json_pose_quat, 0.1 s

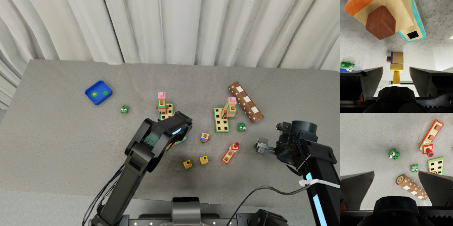R 246 -334 193, 28 -8 -96, 32 95 1, 79. L 335 149 57, 5 75 -66, -100 5 -1, 52. Camera 55 30 936, 43 1 -90, -1 -100 -2
{"right": {"position": [0.246, -0.334, 0.193], "rotation": [0.148, 0.160, 0.976, -0.019], "gripper": 0.079}, "left": {"position": [0.335, 0.149, 0.057], "rotation": [0.305, -0.628, 0.659, 0.281], "gripper": 0.052}}

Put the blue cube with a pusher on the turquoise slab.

{"right": {"rotation": [0.148, 0.159, 0.976, -0.018]}, "left": {"position": [0.333, 0.157, 0.057], "rotation": [0.322, -0.608, 0.661, 0.301], "gripper": 0.054}}
